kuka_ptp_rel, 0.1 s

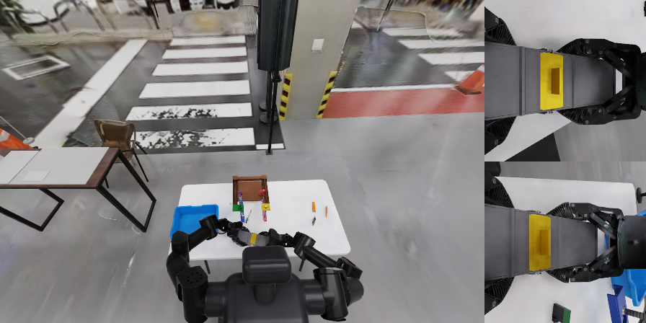R joints -17 -41 55 -93 -17 11 29, 365 -26 27, 22 76 -61, 96 -27 1, 72. L joints -52 35 -89 -65 23 -11 -50, 384 42 20, -18 -68 -71, -96 26 -1, 72. Camera -84 47 1376, 65 1 -76, -2 -100 -3

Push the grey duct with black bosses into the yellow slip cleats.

R: PTP_REL {A1 -0.05, A2 -0.02, A3 0.02, A4 -0.11, A5 -0.03, A6 0.14, A7 0.01}
R: GRIP(85.0)
L: PTP_REL {A1 0.02, A2 -0.06, A3 0.00, A4 0.08, A5 -0.01, A6 -0.16, A7 -0.01}
L: GRIP(84.6)
